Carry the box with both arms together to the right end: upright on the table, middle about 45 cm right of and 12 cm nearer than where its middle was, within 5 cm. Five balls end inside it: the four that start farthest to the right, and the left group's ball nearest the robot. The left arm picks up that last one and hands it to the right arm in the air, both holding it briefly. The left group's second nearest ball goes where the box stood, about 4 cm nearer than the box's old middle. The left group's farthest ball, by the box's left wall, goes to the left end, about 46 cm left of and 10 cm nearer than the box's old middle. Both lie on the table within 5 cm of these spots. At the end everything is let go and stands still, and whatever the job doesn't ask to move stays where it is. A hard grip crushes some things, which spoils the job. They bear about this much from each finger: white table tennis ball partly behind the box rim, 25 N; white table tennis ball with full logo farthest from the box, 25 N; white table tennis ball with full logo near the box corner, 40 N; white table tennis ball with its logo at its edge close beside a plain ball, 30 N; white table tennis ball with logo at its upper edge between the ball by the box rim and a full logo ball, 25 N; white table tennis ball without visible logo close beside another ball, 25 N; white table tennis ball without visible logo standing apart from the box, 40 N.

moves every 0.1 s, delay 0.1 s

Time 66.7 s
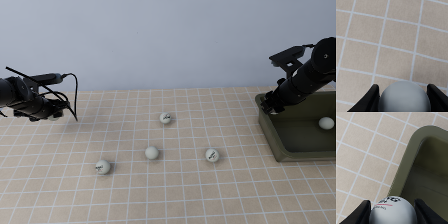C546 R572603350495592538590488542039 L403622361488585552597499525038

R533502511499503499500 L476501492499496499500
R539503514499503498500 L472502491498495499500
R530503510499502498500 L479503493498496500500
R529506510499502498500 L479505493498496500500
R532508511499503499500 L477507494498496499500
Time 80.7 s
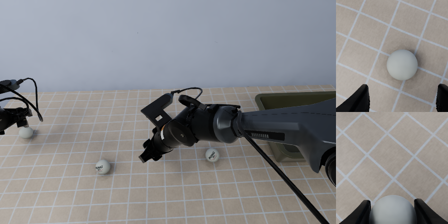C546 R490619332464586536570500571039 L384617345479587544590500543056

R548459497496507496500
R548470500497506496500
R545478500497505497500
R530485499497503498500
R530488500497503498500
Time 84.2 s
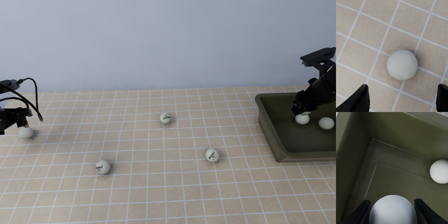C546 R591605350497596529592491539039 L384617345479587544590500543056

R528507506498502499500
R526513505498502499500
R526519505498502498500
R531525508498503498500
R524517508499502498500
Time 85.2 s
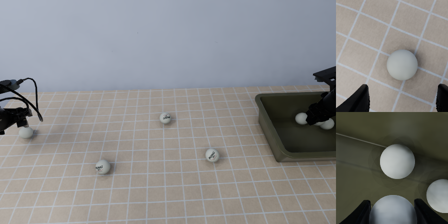C546 R610623354503597524594489531039 L384617345479587544590500543056

R504516502500503499500
R502513501
R501511501
R500508501
R500507501499501500500
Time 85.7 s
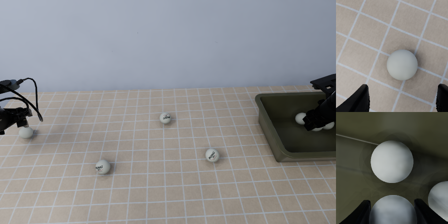C546 R611629354505597524595488529039 L384617345479587544590500543056

R500508500
R499508500
R499508501
R498505501500501500519
R498503501500500500519
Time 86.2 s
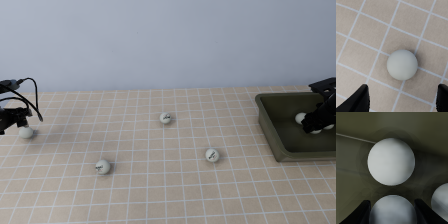C546 R612632354505597523595488528046 L384617345479587544590500543056

R498501501500500500511
R497500501
R497500501
R497501501
R498501500
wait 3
R499490498 L506501497499502499500
R498480497500499501500 L511501495498503499500
R495467493500498501500 L518502492498505499500
R491457491501496502500 L524504489497506499500
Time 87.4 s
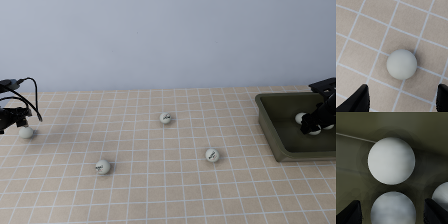C546 R611629353505597523595488528057 L385616345479587544591501541056

R490455491502496502500 L527506489497507499500
R483457490502496502500 L530506489496508499500
R476460488502496503500 L532506487496508498500
R472462486501496503500 L534506486496509498500
R466469483501496503500 L535506485496509498500
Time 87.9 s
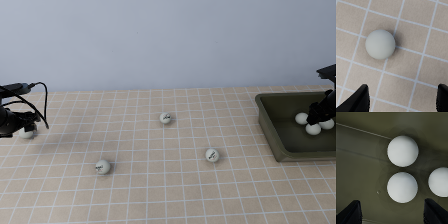C546 R607614350503597525594489532057 L393617341484589543594502533056

R462475481500497504500 L535506485496509498500
R460479481500497504500 L535506485496509498500
R458483481500497504500 L535506485496509498500
R457486481501497504500 L535506484495509498500
R456489481501498504500 L535506484495509498500
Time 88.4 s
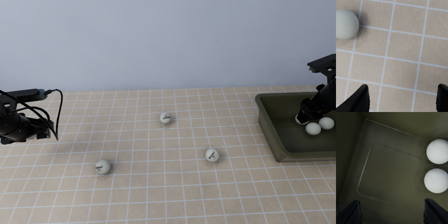C546 R590605343499597526592491538057 L407617336490591541598502519056

R456492482501498504500 L535506483495509499500
R456494483501498504500 L534507483495509499500
R457495484501498503500 L533507483495509499500
R471495490502499503500 L523506487496505499500
R471495491502499502500 L523506487496505499500
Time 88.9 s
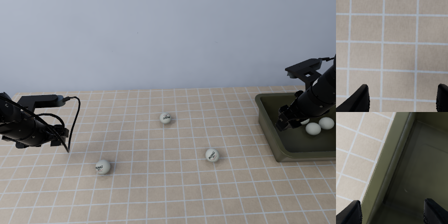C546 R572604335494597525591495542057 L419618332495592538600502507056

R468496490503498502500 L526506485496506499500
R460497487503498503500 L531506483495508499500
R473497491502499502500 L523506486496506499500
R473498491502499502500 L523506486496506499500
R469499491502498502500 L525506484496506499500
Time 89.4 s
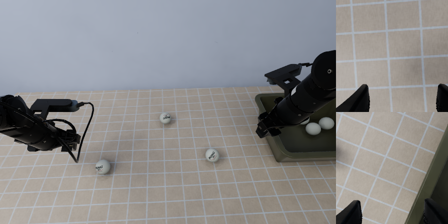C546 R560604331491596526590497544057 L427618328499593536600502499056

R462501488503497502500 L530506482495508499500
R473499492502498502500 L522506485496505499500
R473502494502499502500 L522506485496506499500
R469505494502498502500 L524506484495506499500
R462509492503497502500 L529506482495508500500
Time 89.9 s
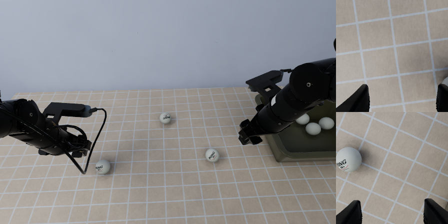C546 R547606327487595527588498548057 L437619325503594533599501489056

R465516495502497502500 L528506483495507500500
R472520499501498502500 L523506484496506500500
R478520501 L518505486496505500500
R483517502501499502500 L515505487496504500500
R487513502 L512505489496503500500
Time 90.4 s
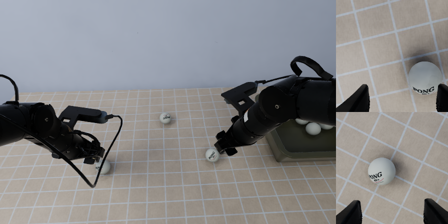C546 R535613325484595528586499550057 L445619321506595530598500480056

R491512503 L510505490497502499500
R494510503 L508504491497502500500
R496510503501499500500 L507504491497502500500
R497509503 L507505491497501500500
R498509504 L507504492
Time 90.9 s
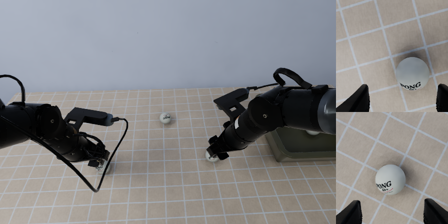C546 R533617326483594529586500551057 L448619320506596529598500478056

R498509504500499501500 L507504492498501500500
R499506503 L505504492
R499504501 L503504493
L502505493
L502505493
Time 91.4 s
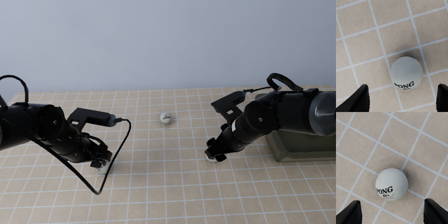C546 R532620326483594529585499553057 L449619319507596528597500477056

L502505493
L502504493
L501503495
L501502497
L500501498
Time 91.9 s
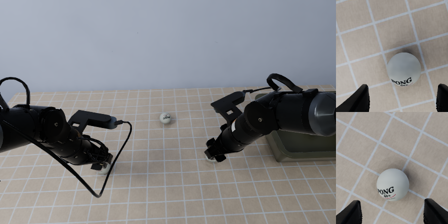C546 R532620326482594529585500553057 L450620318507596527597500477056

hold
hold
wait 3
R498509504 L502510503
R496518507 L504519506
R495524509 L504525508
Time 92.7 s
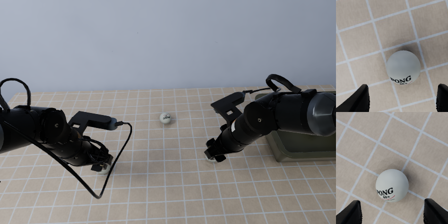C546 R532621327482594529585500553057 L450621318507596526597500477056

R495522509 L504525509
R495518508 L503521509
R496513506 L504517508
R496510505 L503514506
R496507505 L503512505
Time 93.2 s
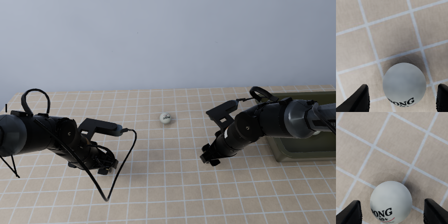C546 R530630329483594528585500552057 L451629320506596526597500477056

R496506505 L502511505
R496506505 L503511505
R496506505 L503511504
R496504505 L502510504
R496501505502499500495 L502508503500500499495
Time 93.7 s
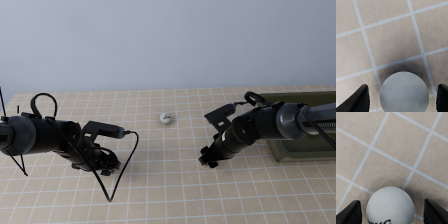C546 R530635330483595528585500552057 L451633321506596526597500477056

R496499504502499500495 L501505502500500499495
R496497504502500501492 L501503502500500499492
R496497503501500501492 L500503502500500500492
R497497503501499500492 L500503502501500500492
R497497502501499500492 L500503502501500500492
